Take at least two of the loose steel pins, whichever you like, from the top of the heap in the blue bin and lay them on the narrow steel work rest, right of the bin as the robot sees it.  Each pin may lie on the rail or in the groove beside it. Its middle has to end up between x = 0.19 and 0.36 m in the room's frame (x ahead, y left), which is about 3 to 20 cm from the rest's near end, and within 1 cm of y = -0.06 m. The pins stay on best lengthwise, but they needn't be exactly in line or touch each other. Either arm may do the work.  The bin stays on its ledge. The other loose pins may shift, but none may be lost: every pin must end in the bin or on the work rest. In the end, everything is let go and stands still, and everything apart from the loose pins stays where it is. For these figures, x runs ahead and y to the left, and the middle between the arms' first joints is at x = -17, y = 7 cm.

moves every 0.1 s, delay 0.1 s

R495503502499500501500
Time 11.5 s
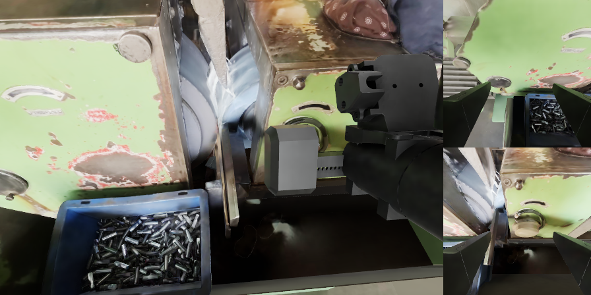C553 R532561294494564576600501507085 L409562287498562579600498504087

R483511506495499503500
R465523510489498505500
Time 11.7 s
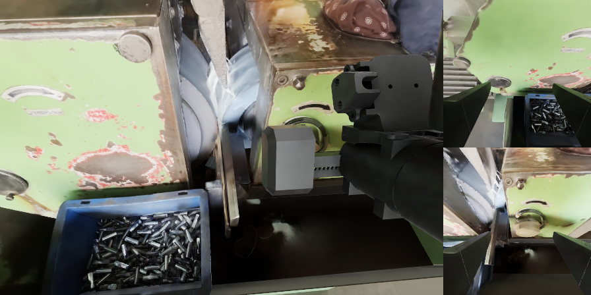C553 R530562294493565575600502507085 L409562287498562579600498504087

R447533512485497506500
R432543509482497506500
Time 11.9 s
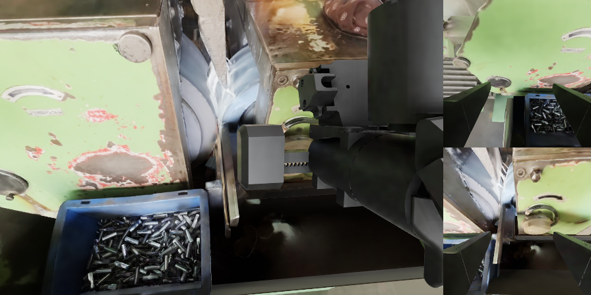C553 R522567296489571569599507508085 L409562287498562579600498504087

R421550501480498504500
R415556491480499500500
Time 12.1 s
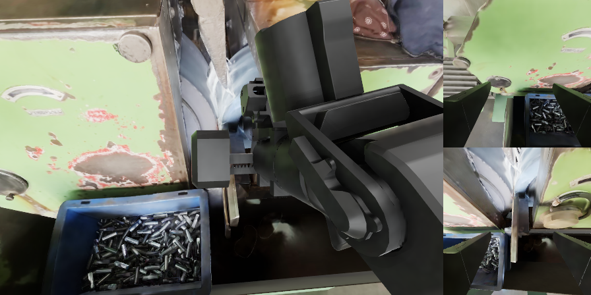C553 R507576297486579559599511509085 L409562287498562579600498504087

R415558480481499497500
R420557470484499495500
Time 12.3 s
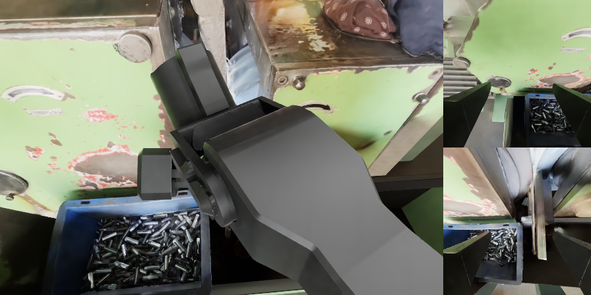C553 R490588294486587548599511508085 L409562287498562579600498504087

R430553464487500493500
R443545464491500493500
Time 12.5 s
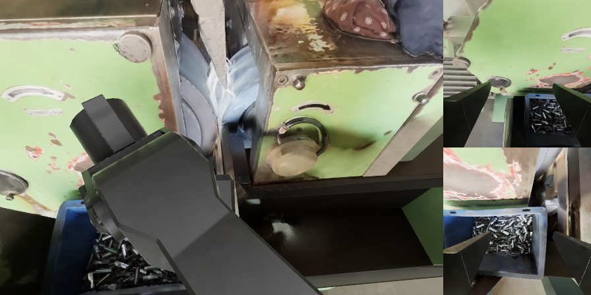C553 R475599288490592538599508507085 L409562287498562579600498504087

R459534469494500494500
R477521481497500496500
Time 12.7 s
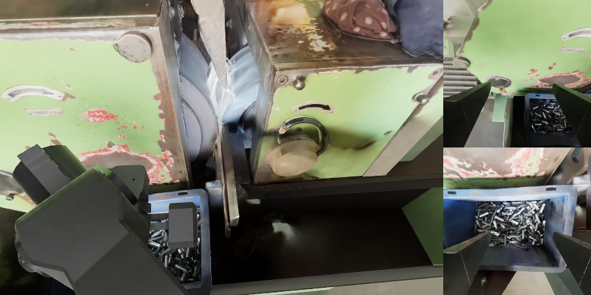C553 R464608280495594532600503507085 L409562287498562579600498504087

R491508493
R498501499
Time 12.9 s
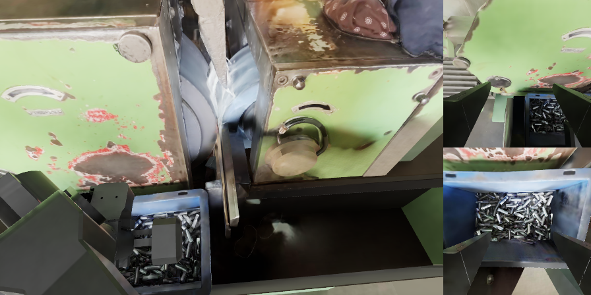C553 R461612277498595531600500507085 L409562287498562579600498504087

R500498501
hold
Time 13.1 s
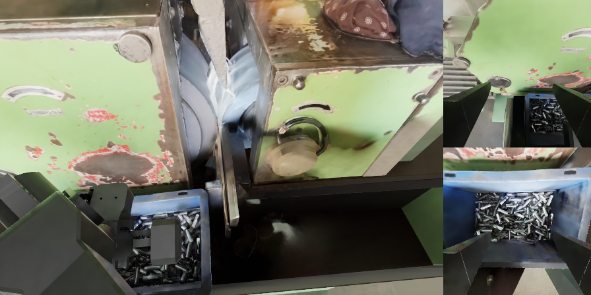C553 R461612277498595531600500507085 L409562287498562579600498504087

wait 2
R497504501500498501500
R493516504499494502500
R487531506498489503500
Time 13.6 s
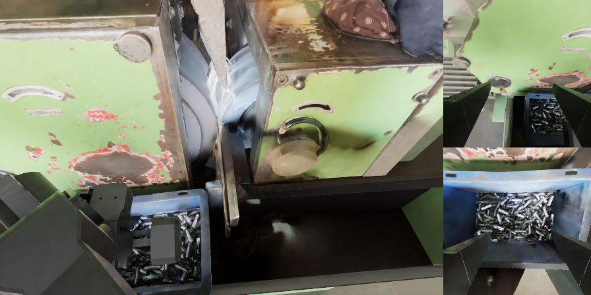C553 R460613277497595531600501508085 L409562287498562579600498504087

R484542508497484503500
R483548508497481504500
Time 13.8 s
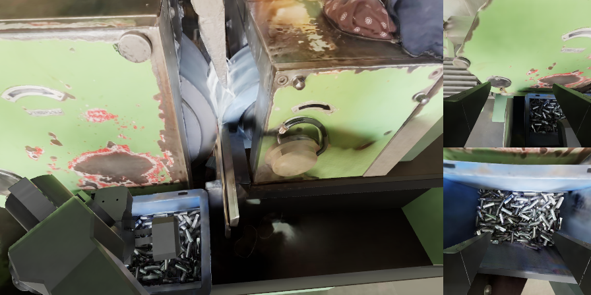C553 R457620278492596529599503517085 L409562287498562579600498504087

R484548506498480505500
R487543505499481506500
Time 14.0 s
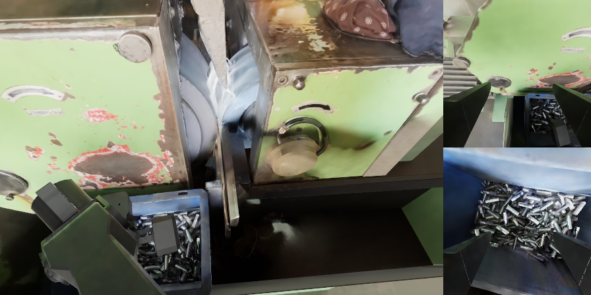C553 R454630280485596525595507530085 L409562287498562579600498504087

R492534503500485505500
R496521502500491503500
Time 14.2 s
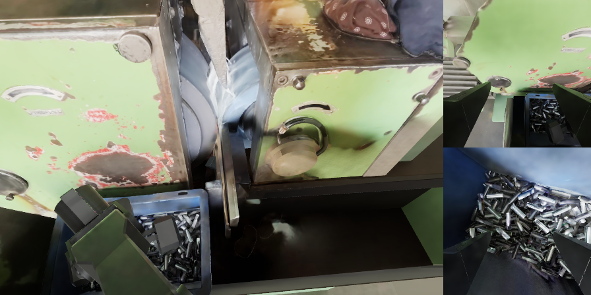C553 R452638280478595522590511541085 L409562287498562579600498504087

R499509500500496501500
hold
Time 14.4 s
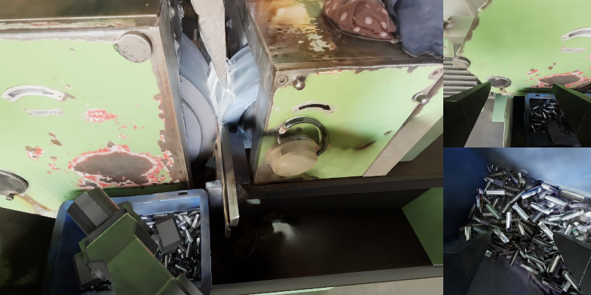C553 R452642281475595520588513546085 L409562287498562579600498504087

hold
hold
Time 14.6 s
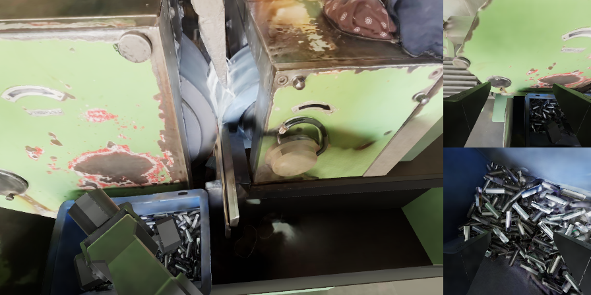C553 R452642281476595520588513546085 L409562287498562579600498504087

hold
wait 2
R499502501500502500460
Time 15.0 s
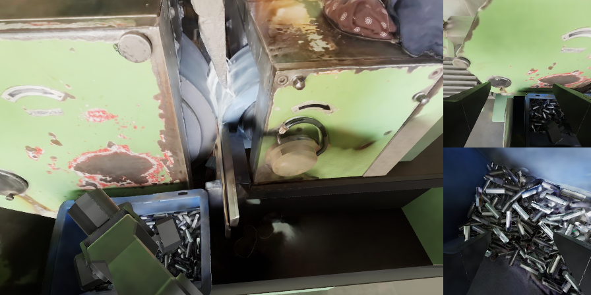C553 R452642281475595520588513546085 L409562287498562579600498504087

R498504501500504500460
R497504500499505501460
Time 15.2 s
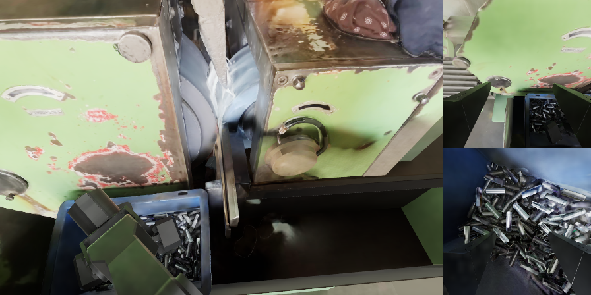C553 R452642281476595521588513545061 L409562287498562579600498504087

R497505500499506501473
R498504501500505500495
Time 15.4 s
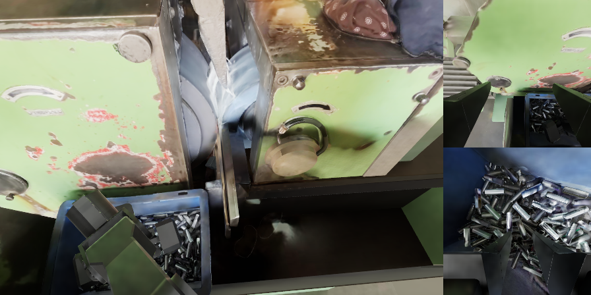C553 R451643280476595521590514542027 L409562287498562579600498504087

R499504501500505500500
R500506500
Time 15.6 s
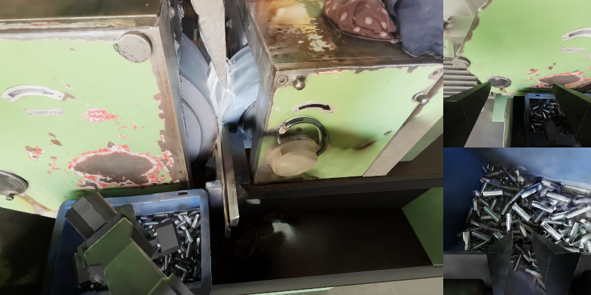C553 R451644281477595522591514539024 L409562287498562579600498504087

R500507500
R500507499
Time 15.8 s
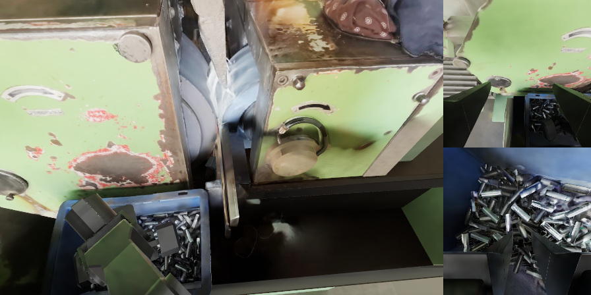C553 R451645281477595522592514537024 L409562287498562579600498504086

R500505501
R500506500
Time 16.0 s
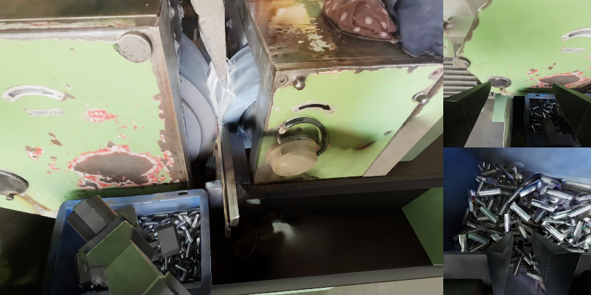C553 R451646281477595522592514537024 L409562287498562579600498504086

R501505500
R500503500
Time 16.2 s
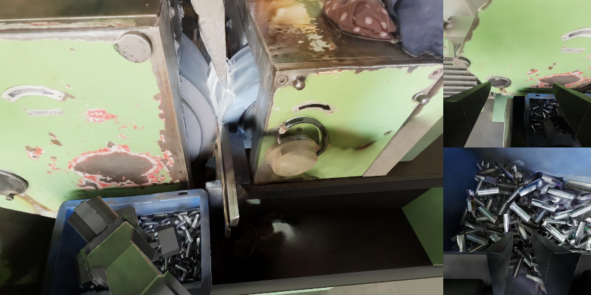C553 R451647281477595522592514537024 L409562287498562579600498504086

R500503500
R500502500500500500475
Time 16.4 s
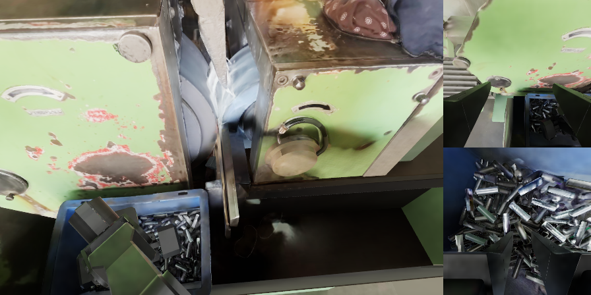C553 R451648281477595522592514537024 L409562287498562579600498504086

R500501500500500500475
R500500500500500500489
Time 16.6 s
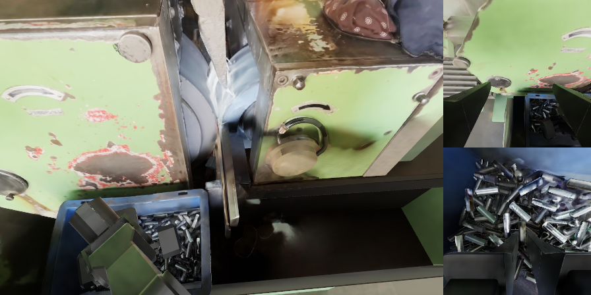C553 R451648281477595522592514537009 L409562287498562579600498504086

R501501500500500500492
R500501500500500499492
